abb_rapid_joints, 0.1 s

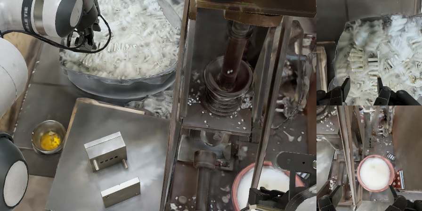R joints 2 -66 -1 -164 -1 127 1, 348 -266 400, 48 1 -88, 0 -100 -1, 83. L joints 4 40 -11 -74 3 123 -92, 782 201 238, 18 -9 -98, 98 -6 18, 52. Camera 67 -63 1213, 48 6 -88, 12 -99 0
T_ROB_R: MoveAbsJ [1.5,-65.8,-0.8,-164.3,-0.8,127.2,0.9], vmax, fine, tool0;
T_ROB_R: g_MoveTo 83.2;
T_ROB_L: MoveAbsJ [4.4,39.5,-11.4,-73.8,2.9,123.3,-91.9], vmax, fine, tool0;
T_ROB_L: g_MoveTo 52.4;

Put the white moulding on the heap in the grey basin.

T_ROB_R: g_MoveTo 89.2;
T_ROB_L: MoveAbsJ [4.3,39.9,-11.4,-73.2,2.9,123.1,-91.9], vmax, fine, tool0;
T_ROB_L: g_MoveTo 51.9;
